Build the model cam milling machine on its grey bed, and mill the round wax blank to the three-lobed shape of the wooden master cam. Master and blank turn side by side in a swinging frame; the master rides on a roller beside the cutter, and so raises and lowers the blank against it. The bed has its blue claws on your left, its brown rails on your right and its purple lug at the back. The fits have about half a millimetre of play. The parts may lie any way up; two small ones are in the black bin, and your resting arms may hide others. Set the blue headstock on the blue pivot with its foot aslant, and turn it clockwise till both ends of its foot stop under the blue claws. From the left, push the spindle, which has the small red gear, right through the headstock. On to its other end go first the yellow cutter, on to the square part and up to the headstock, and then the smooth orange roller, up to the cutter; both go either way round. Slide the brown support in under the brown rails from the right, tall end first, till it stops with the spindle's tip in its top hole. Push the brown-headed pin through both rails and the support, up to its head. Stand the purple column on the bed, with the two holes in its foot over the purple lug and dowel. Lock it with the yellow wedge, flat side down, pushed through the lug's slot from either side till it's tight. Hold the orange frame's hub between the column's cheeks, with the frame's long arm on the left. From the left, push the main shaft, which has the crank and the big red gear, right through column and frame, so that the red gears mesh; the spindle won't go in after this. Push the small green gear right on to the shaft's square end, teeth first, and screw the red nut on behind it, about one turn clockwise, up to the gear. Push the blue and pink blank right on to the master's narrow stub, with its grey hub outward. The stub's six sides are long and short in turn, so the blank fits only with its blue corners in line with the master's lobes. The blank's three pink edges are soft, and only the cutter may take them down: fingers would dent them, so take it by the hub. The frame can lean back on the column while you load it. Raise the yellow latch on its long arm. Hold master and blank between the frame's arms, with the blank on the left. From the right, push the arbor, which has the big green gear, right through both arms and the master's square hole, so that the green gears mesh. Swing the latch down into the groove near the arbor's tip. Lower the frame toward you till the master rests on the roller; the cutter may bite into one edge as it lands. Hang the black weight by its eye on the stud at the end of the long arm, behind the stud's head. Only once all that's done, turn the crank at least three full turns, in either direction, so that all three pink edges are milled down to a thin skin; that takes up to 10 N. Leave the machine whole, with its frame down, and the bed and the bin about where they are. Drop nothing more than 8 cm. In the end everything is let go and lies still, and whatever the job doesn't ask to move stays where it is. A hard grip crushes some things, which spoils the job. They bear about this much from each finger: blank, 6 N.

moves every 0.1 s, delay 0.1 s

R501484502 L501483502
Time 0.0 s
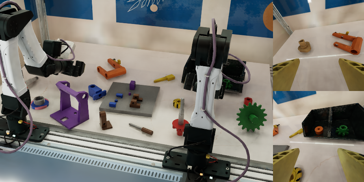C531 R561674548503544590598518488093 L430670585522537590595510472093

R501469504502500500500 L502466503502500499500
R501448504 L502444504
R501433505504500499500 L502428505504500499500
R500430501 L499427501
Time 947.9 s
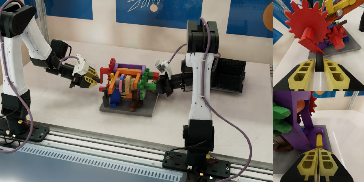C531 R508682555407531518520502598000 L461672552594535502484547413017

R487492500504496501500 L512450547518502491490
R487492500505496500500 L512444535516505489490
R487492500505496500500 L511439524513507487490
R487492500504496500500 L509447504506509489490
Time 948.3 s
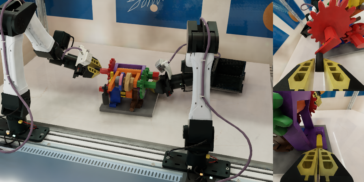C531 R508682555407531518520503598000 L463666562594534505486553416017

R487492500504497500500 L508449496503509490490
R487492500504496500500 L507450487500510491490
R487492500505496501500 L505453479497510491490
R487492500505496500500 L504461471494510492490
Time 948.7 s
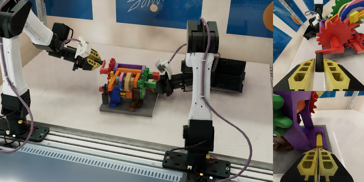C531 R508682555407531518520503598000 L463658562594533504485552416017

R487492500504496500500 L503468465491510493490
R487492500504496500500 L501479460488509496490
R487492500504496500500 L499488455486508497490
R487492500505496500500 L497499453486507499490
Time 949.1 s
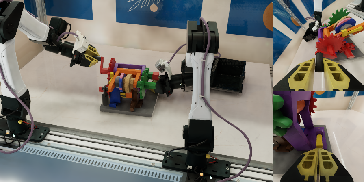C531 R508682555407531518520503598000 L462651556594533501484548414017

R487492500505496500500 L495509452486505500490
R487492500505496500500 L494519455486504502490
R487492500504496500500 L493527458487502504490
R487492500504496500500 L493534466489500506490
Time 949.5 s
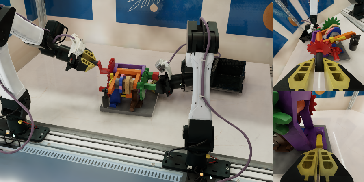C531 R508682555407531518520503598000 L460652545594534499483543411017

R487492500504496501500 L492537473492499507490
R487492500505496500500 L491540480494498507490
R487492500505496500500 L490543485495496508490
R487492500504496500500 L490547493496495508490
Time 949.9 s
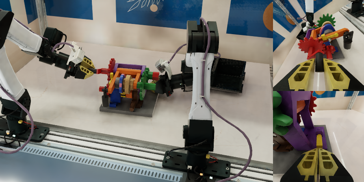C531 R508682555407531518520503598000 L459658541594535501484545412017

R487492500504496500500 L490549501497494509490
R487492500504496501500 L492548511498493509490
R487492500505496500500 L494544521501492508490
R487492500505496500500 L497534531505492506490
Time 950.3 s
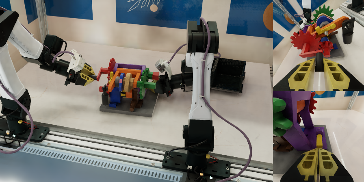C531 R508682555407531518520503598000 L459666541593536502484546412017

R487492500504496501500 L499526539510492504490
R487492500504497501500 L501514547513493502490
R487492500504496500500 L503504553515494500490
R487492500505496500500 L505492554515496498490
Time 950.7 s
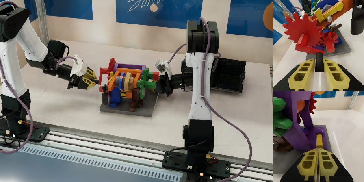C531 R508682555407531518520503598000 L460671546593536503484547413017

R487492500505496500500 L508482556517497496490
R487492500504496501500 L509471553517499494490
R487492500504496500500 L510462549517500492490
R487492500504496500500 L510454540515503490490
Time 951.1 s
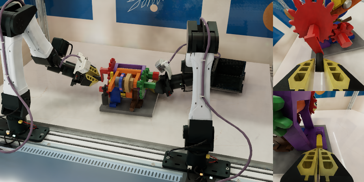C531 R508682555407531518520503598000 L462672555593536505485550415017

R487492500504496500500 L511449530512506489490
R488492500505496500500 L509452514506508489490
R487492500505496500500 L509454504502509491490
R487492500505496500500 L508451496501509491490
